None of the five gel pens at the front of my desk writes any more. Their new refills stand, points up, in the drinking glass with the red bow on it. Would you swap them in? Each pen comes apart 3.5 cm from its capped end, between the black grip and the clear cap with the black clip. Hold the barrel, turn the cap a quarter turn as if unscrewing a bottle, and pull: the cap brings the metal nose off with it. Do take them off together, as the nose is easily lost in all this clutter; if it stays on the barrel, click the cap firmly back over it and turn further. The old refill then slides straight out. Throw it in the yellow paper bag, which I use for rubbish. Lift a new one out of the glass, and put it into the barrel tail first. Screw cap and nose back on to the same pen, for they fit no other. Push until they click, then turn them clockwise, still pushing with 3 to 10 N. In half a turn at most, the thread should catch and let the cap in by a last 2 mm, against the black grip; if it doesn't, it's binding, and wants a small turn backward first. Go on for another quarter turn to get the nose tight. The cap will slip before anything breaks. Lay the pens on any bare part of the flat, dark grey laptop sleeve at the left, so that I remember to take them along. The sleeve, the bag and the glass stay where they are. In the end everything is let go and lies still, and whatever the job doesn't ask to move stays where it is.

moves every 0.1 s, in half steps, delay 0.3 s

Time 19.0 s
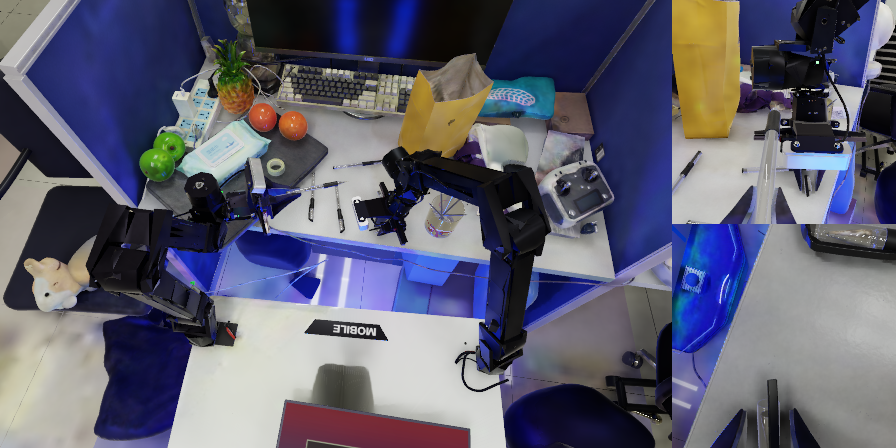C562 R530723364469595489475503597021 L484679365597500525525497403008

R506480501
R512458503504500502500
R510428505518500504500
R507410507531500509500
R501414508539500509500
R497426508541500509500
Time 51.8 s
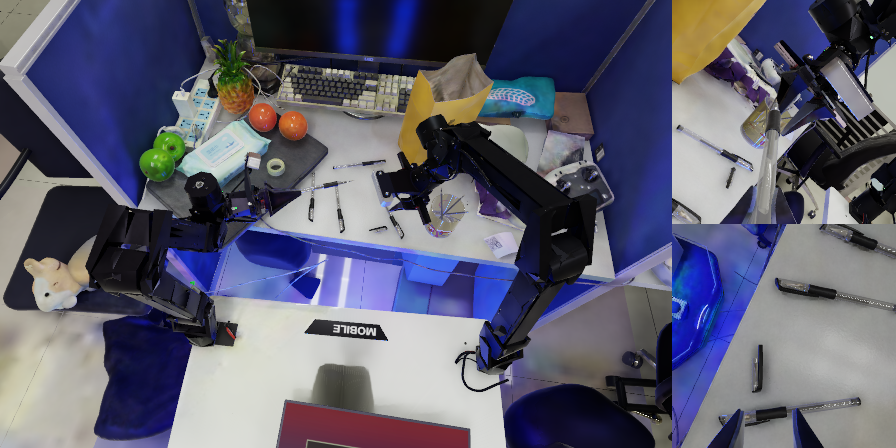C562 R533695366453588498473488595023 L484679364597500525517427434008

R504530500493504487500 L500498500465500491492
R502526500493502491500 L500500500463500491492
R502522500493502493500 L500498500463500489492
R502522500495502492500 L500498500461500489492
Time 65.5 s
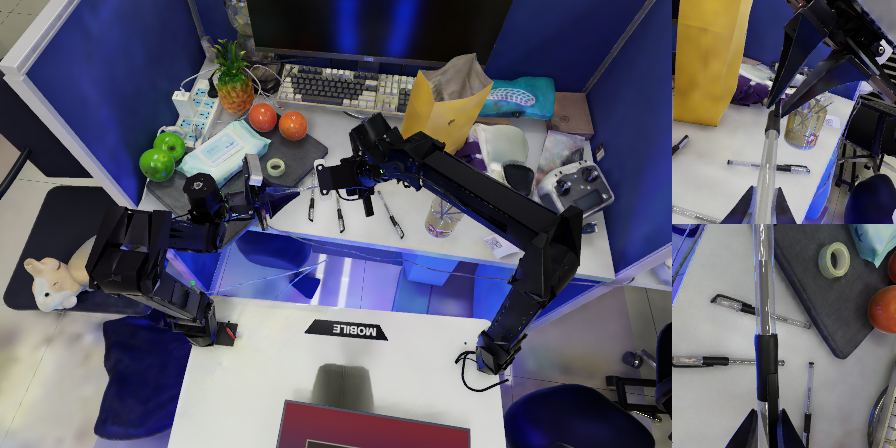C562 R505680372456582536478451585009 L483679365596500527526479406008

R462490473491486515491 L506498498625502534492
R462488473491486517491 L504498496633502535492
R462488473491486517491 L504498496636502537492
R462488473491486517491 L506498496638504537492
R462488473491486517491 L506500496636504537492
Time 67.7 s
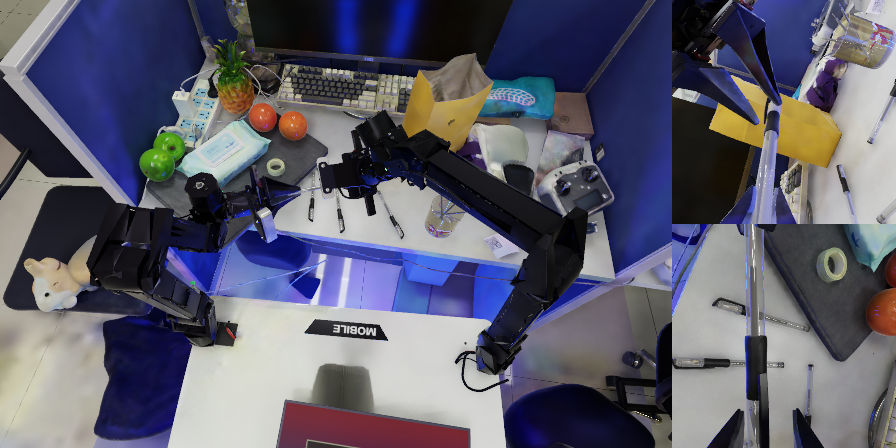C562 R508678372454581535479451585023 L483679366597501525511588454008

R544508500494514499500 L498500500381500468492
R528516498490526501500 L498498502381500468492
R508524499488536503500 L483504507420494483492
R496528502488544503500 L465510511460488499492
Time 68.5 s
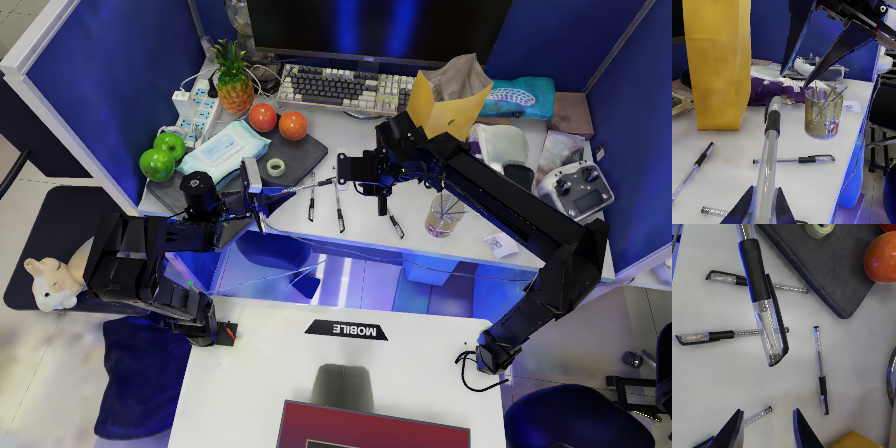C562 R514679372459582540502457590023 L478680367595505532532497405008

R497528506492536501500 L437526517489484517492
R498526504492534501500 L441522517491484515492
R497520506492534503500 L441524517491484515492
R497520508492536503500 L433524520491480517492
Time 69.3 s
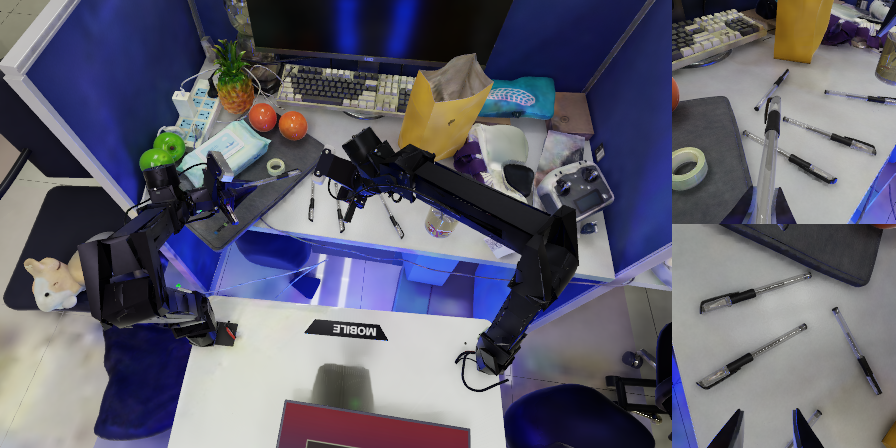C562 R506686372470585544538469587023 L454689376581529552555494417008

R500522504492534501500 L439524517491482515492
R500522504492536501500 L433522520489480517492
R502522504494532499500 L441520519491482515492
R500524504492536499500 L451516514493486513492
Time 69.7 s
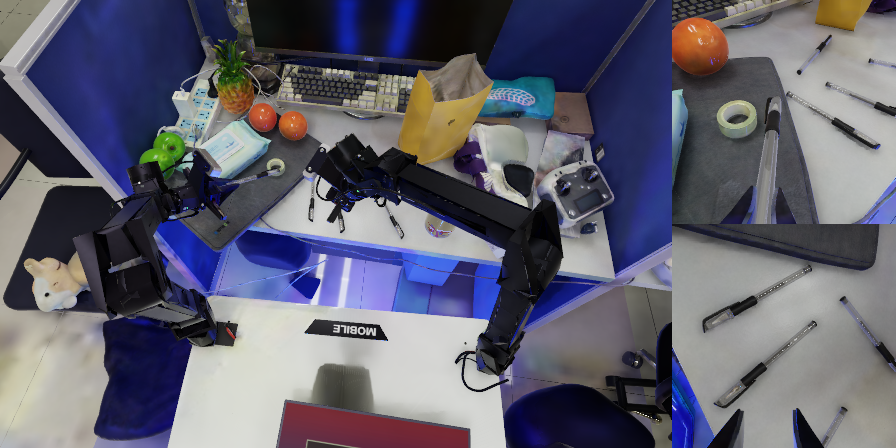C562 R503689372474586545555475580023 L443694380571540558565495424008

R496528504490542501500 L455516514493488511492
R494530502488548501500 L471508508497492506492
R496532502488550501500 L488502503
R496530502490550501500
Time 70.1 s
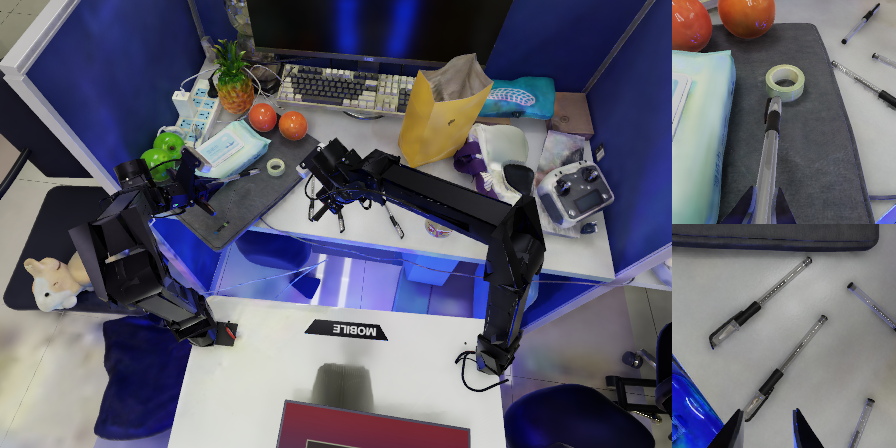C562 R499692372479587544568480571023 L434697383561548562572497431008

R498530502490548501500
R496530502490548501500
R498530504488548499500
R498530502488548499500
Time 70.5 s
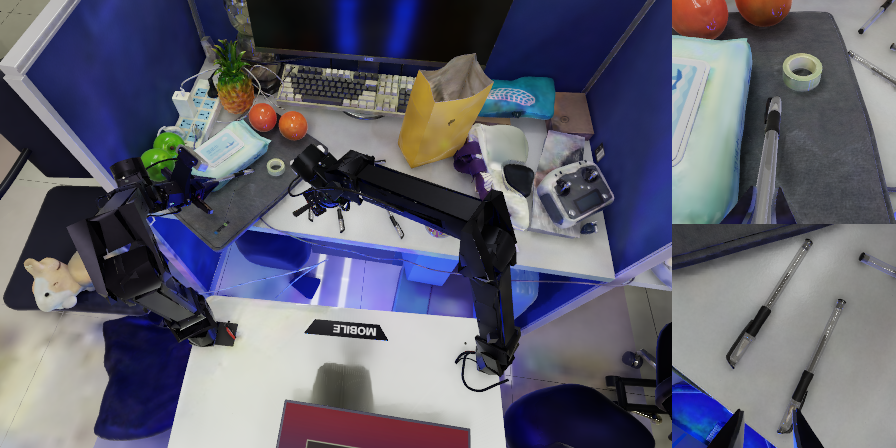C562 R493698371487590542587490548023 L431698383559550563574498433008

R502528502490546499500
R508520501494532497500
R510516503496528494500
R510514505498526494500
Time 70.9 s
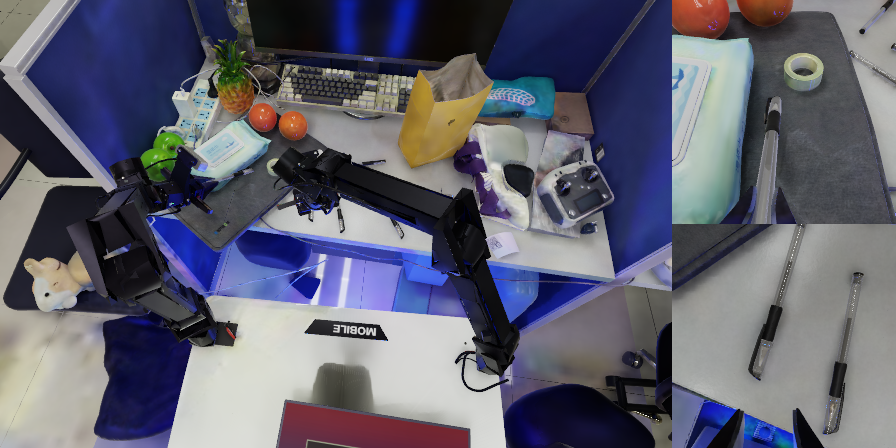C562 R489702372493593537596497526023 L431698383559550563574498433008

R510516503496524494500
R512514503496522494500
R516510505498516494500
R514510503498516494500
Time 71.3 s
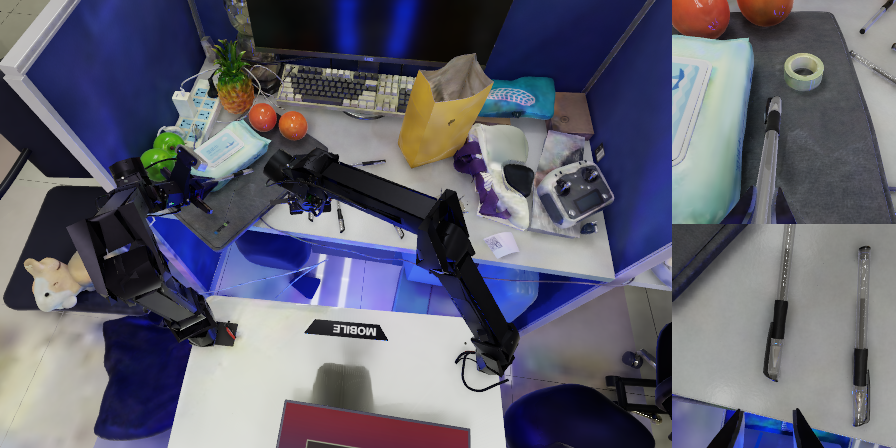C562 R486705371496594534599500511023 L431698383559550563574498433008

R510512501498516494500
R512512501498516494500
R516508501497510492500
R520504504499506492500
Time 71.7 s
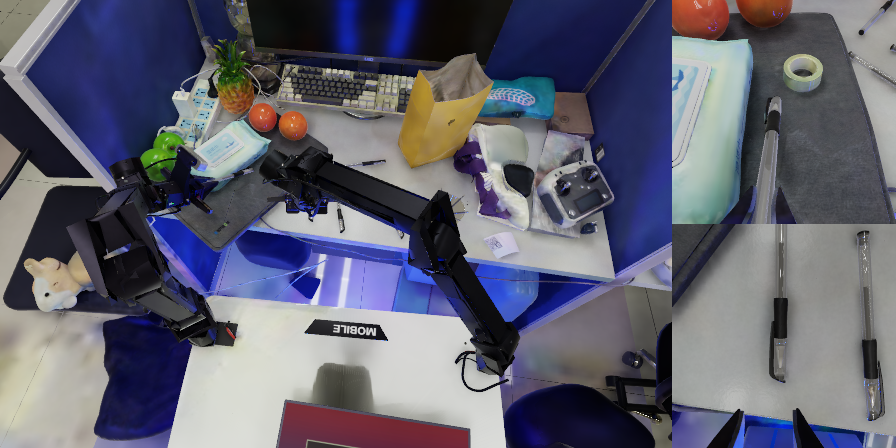C562 R485706372498595532600502501023 L431697383559550563574498433008

R520504504501502492500
R520504504501502492500
R520502504501502492500
R517498507501502494500
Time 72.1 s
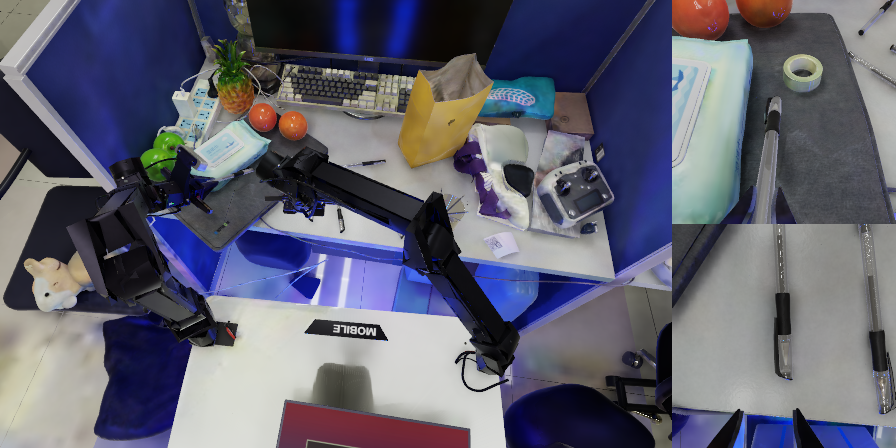C562 R484707371499595531600502496023 L431697383559550563574498433008

R512500505
R506500503
R504500502
hold
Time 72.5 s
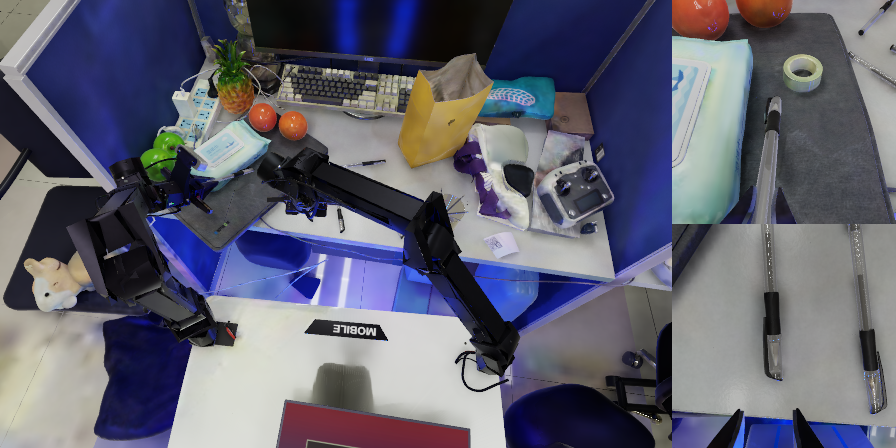C562 R485708371502595531600499495023 L431697383559550563574498433008

hold
hold
hold
R499520508500496500500 L496516502
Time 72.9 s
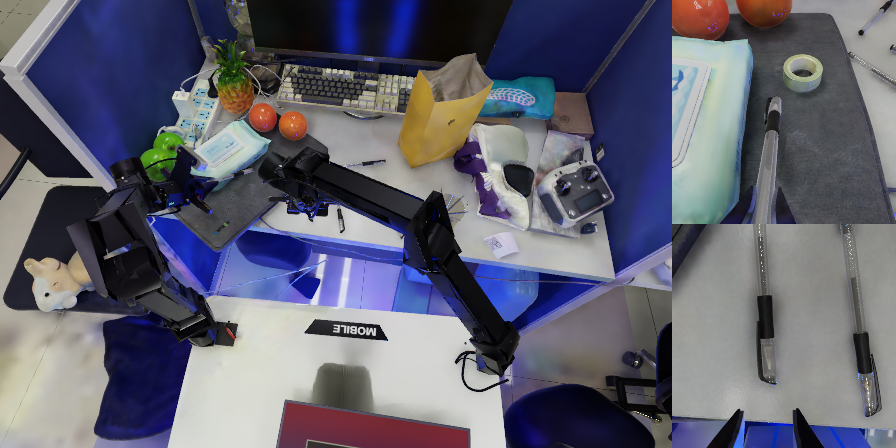C562 R486708372503595531600498495023 L431697383559550563574498433008

R495542516500492500500 L493532507
R494564523500492500500 L486550499
R494580527500492500500 L483558489
R495560516498494500500 L489540489
R493538511 L491546489496498504492
R491528507 L487562487493496507492
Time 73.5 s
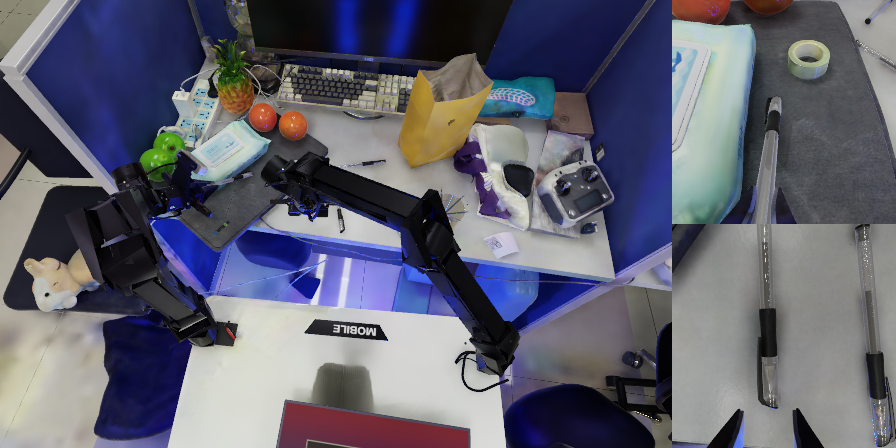C562 R486715374502595532600498498023 L430703384560549563574497433008

R492526503 L487572485491496507492
R496520498 L487570485491496509492
R498510496498498500476 L489550489491496509492
R498510496498498500476 L489534493491494509492
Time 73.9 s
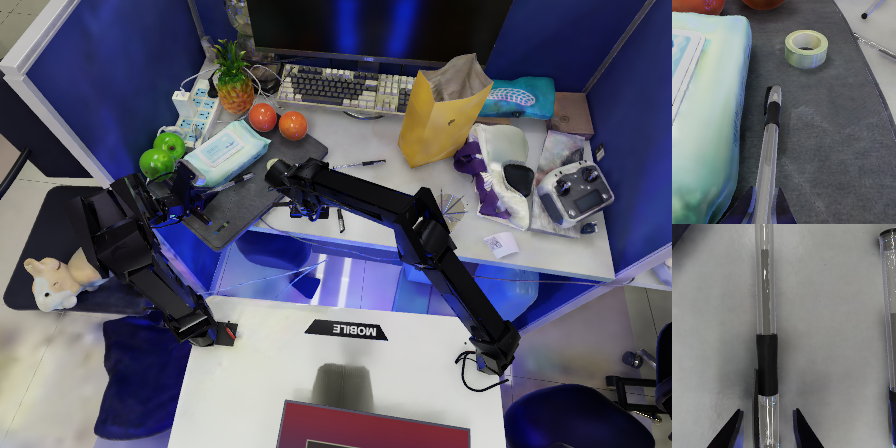C562 R486722377502595532600498499023 L429710382562545564572498431009

R496508496498498502487 L492524495491494507492
R496508496498498502487 L492522495491494507492
R498508496498500500487 L492522495491494507492
R498508496 L492522495491494507514
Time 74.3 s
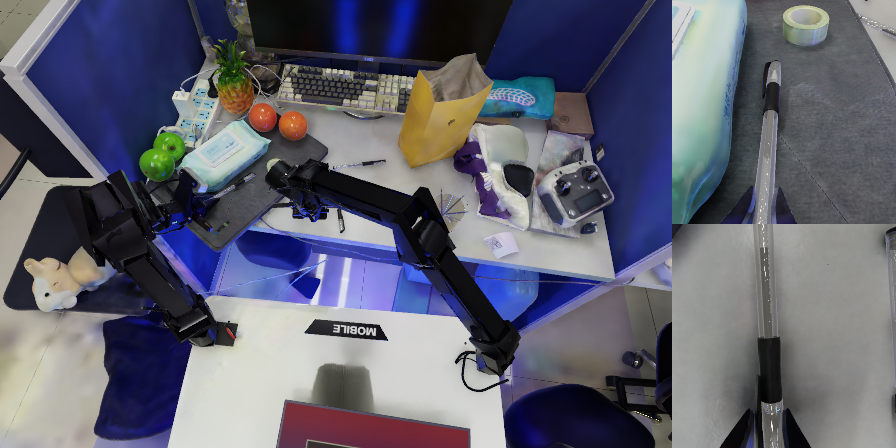C562 R486723377502595532600498499013 L428713382562545564572498431008

R498506496 L492522495491494507509
R498506496 L498510496496498502506
R498506496 L496504500
R500506496
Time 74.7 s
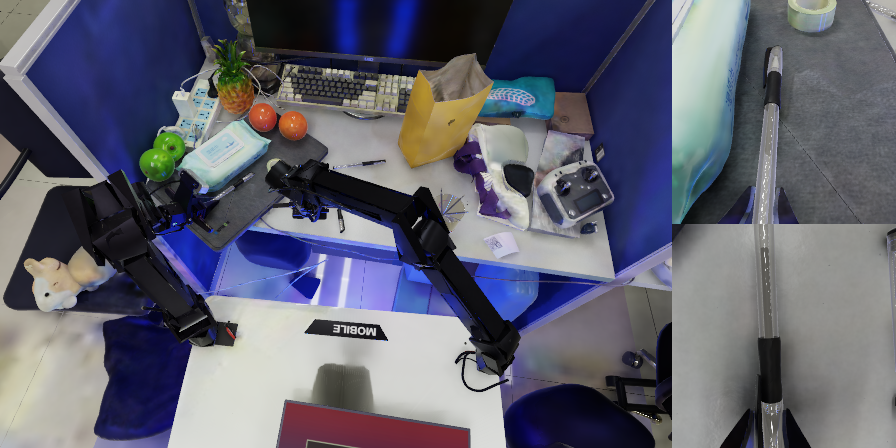C562 R486723377502595533600499500013 L428716381560549563574498432017

R500506496
R501484490498496500490
R505462484500492500490
R516442481504478496490 L496480496
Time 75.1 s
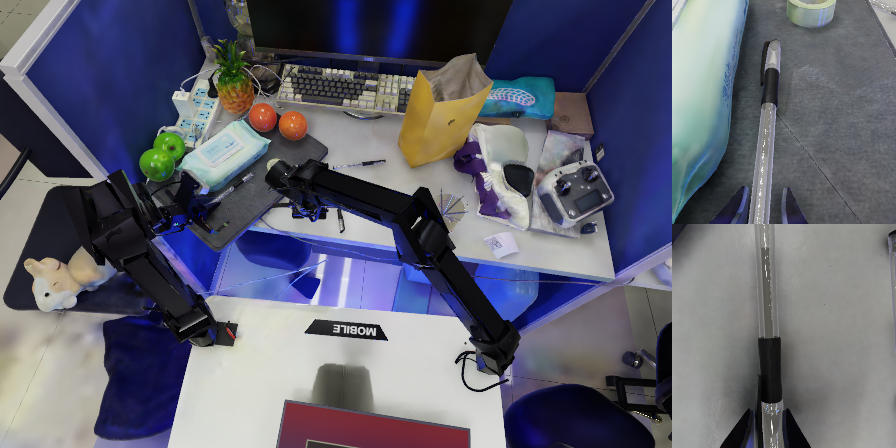C562 R486723377502595532600498500013 L428716381560549563574498432017

R525424490511466493490 L496460494
R527426508516464495490 L511438489502506496507
R523440516518466495490 L535420487509514487507
R521456516516472495490 L545420484511516483505
R523458516516474495490 L565430485514520479500
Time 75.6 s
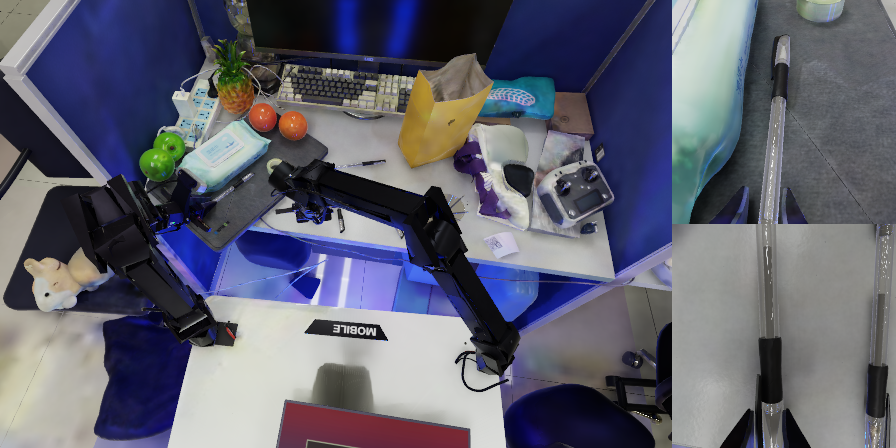C562 R489716372499595531599496514013 L426713380556553563575498434018

R524454518516474495490 L581440483516526475500
R522454518516474495490 L585446483518526474500
R522456518516474497490 L583446481518526472500
R521456516516472497490 L585444483518526472500
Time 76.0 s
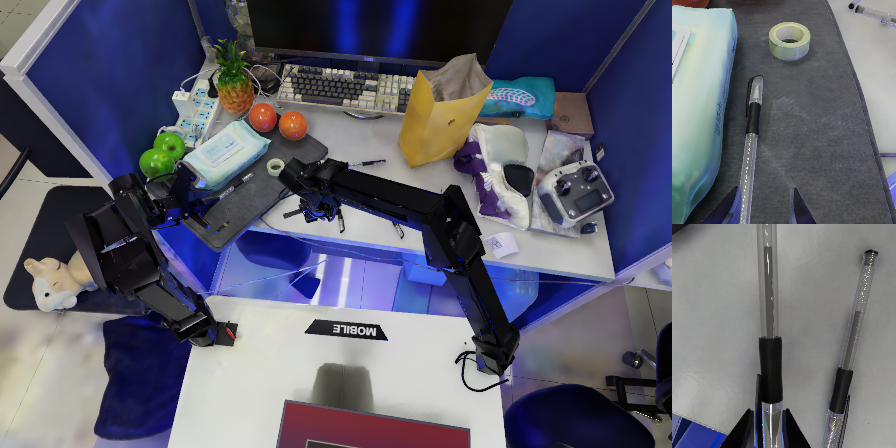C562 R492712372496594535594492533013 L432704377562549561571497430024

R519456516516474497490 L583444483518526472500
R519456516516472497490 L581444481518526474500
R521458514516472497490 L583444479518528472500
R519458514514474497490 L581446479516528473500
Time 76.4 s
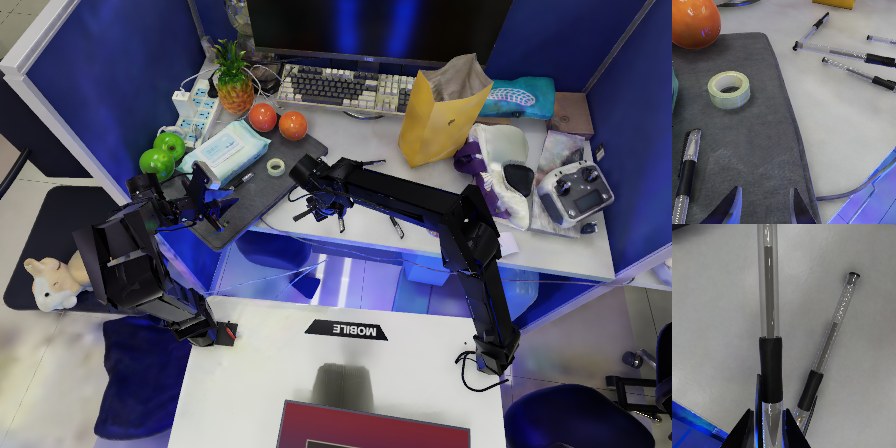C562 R496708372492592538587488548013 L445698374574539555561494421024

R519458514516474497490 L580446477516528475500
R521458514516472497490 L580444475516528475500
R519458514514472497490 L578446473516528475500
R519458514514472497490 L576446474516528477500
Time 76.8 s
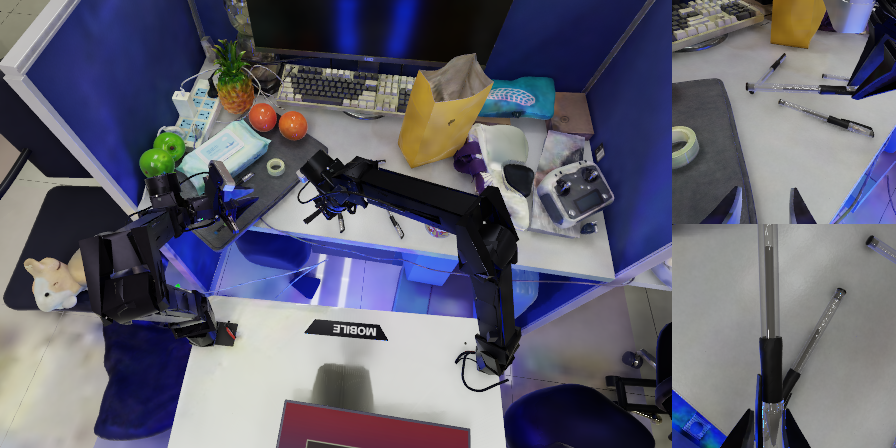C562 R499704373487591540577483562013 L458693372584527548551494414024

R521460512516472495490 L578446471516530477500
R521460512516474495490 L572452472514528481500
R523456514516470497490 L562458475515524483500
R527452514516464495490 L556462475513522485500
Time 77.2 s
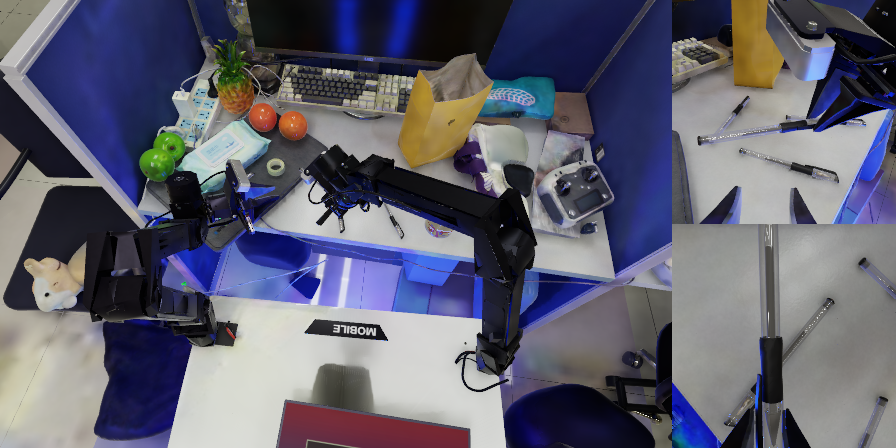C562 R504700373482589541562478575013 L473685369592511537538494408024

R529450514518460495490 L536472479509518489500
R529450512520458494490 L517480483508512495500
R529452510519458492490 L509488485506510498500
R529452512519458492490 L507490485504510500500
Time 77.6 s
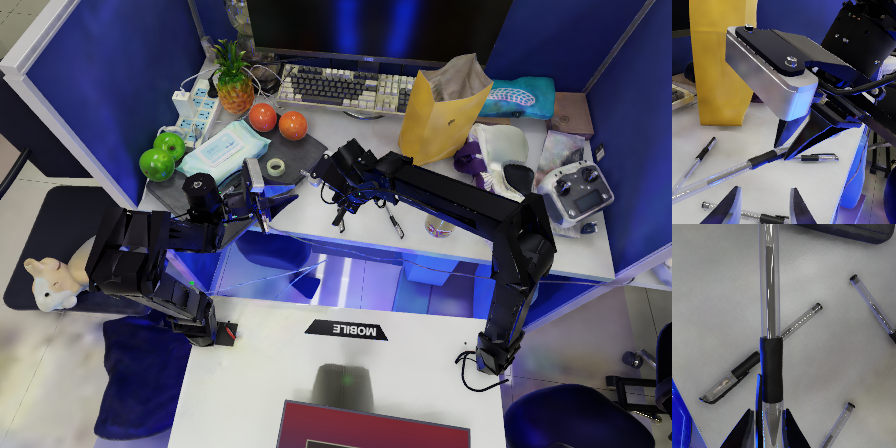C562 R508696374477588541547473584013 L482681367595502530530496405024

R529452512517458493490 L507490485504510500500
R531454507517458493490 L507492485504510500500
R531456505517458493490 L507494487504508500500
R528456504515460493490 L503494492504506500500
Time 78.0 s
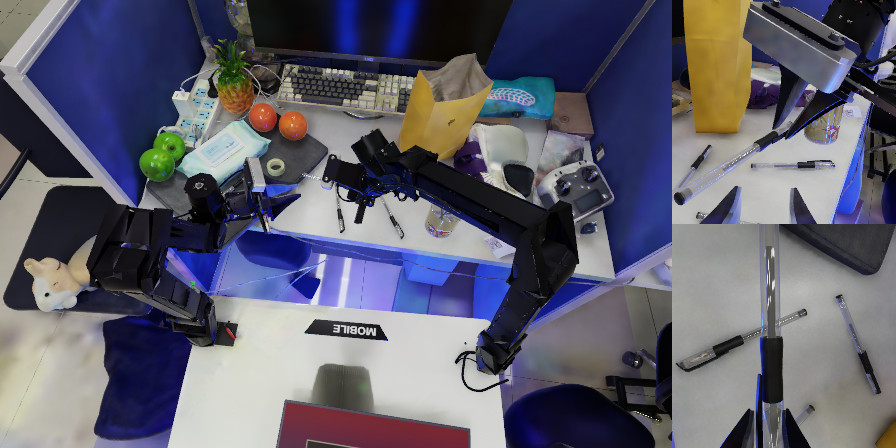C562 R513690375468586541520464591013 L483680367596501529529496404024

R518468504512472495490 L502496496
R512466503512474495490 L502498498
R510462503514474495490
R508462501514474497490
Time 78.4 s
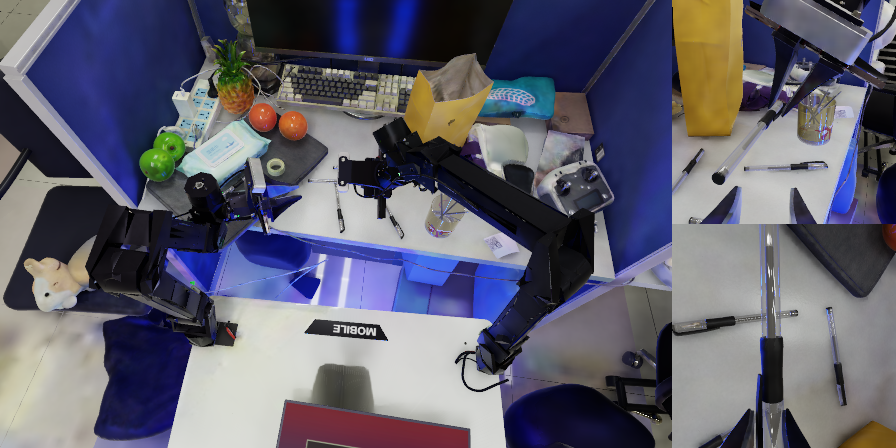C562 R518686375462585537497459591013 L484679365597500525525497403024

R502468502510484497490
R494474500508490499490
R490476499508492499490
R488480497506492500490
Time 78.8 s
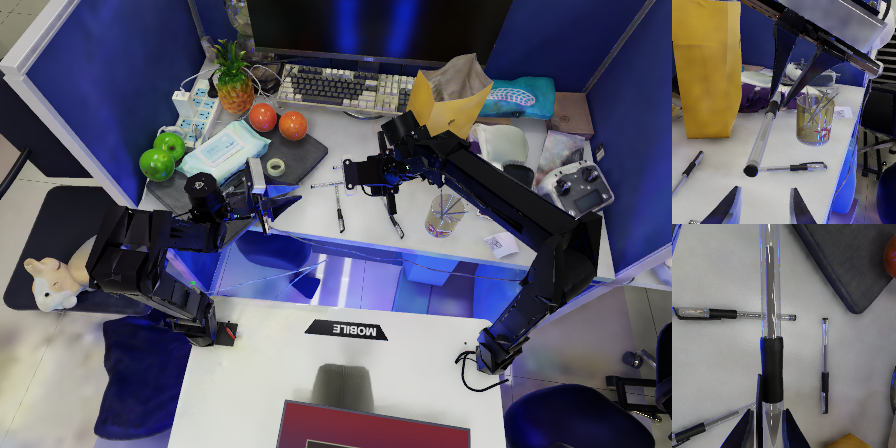C562 R519683375459584535483456588013 L484679365597500525525498403024

R492482501506494500490
R498484504
R502486504
R502484504
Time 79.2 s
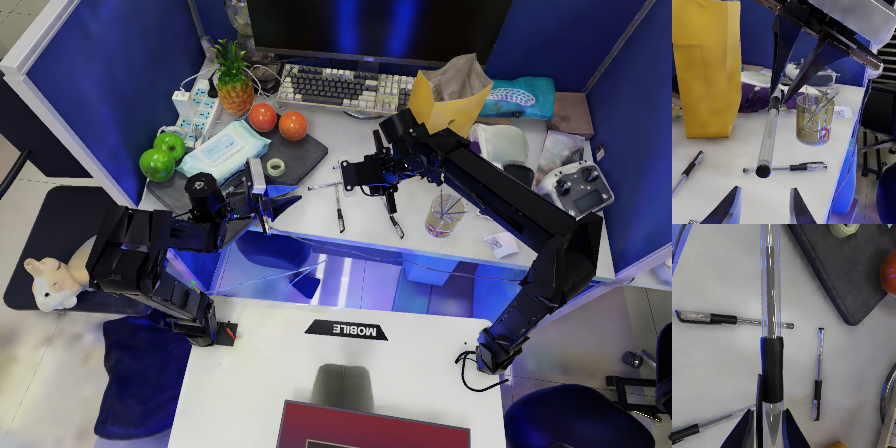C562 R517681374458584534478454586013 L484679365597500525525498403024

R502486504
R502484504
R502486504
R502488504
R502494504
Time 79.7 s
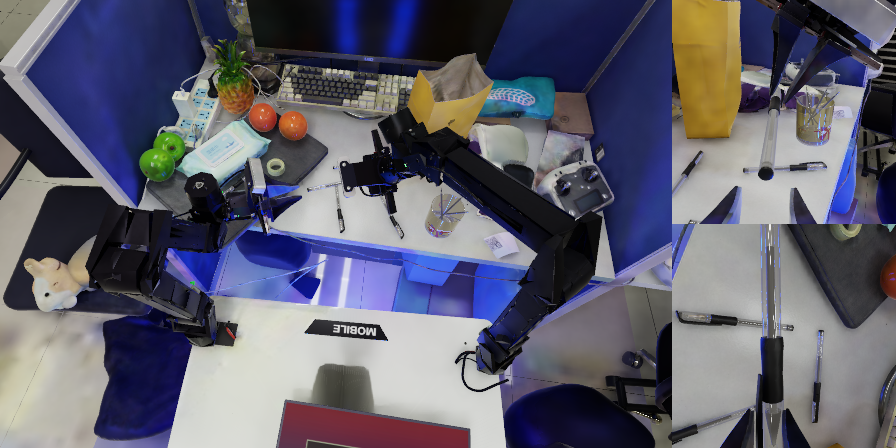C562 R517681374458584534478454586013 L484679365597500525525498403024

hold
hold
hold
R490500495
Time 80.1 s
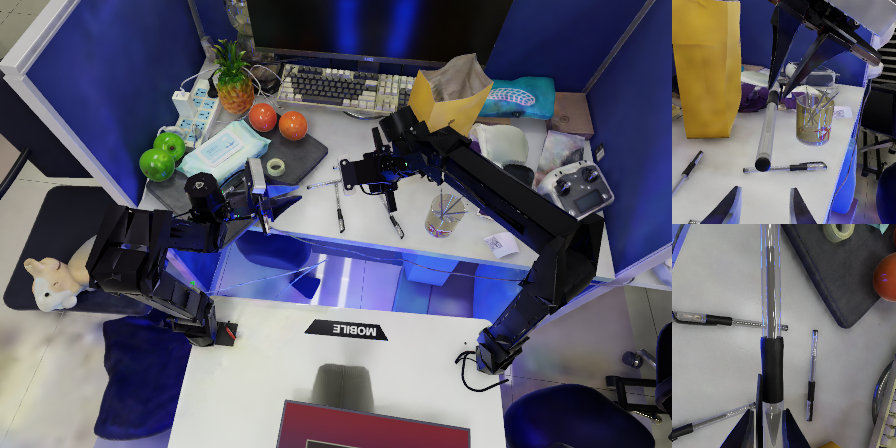C562 R517680374458584535478453585013 L484679365597500525525498403024

R477500490
R465498487
R465500489
R469506493
R482506498
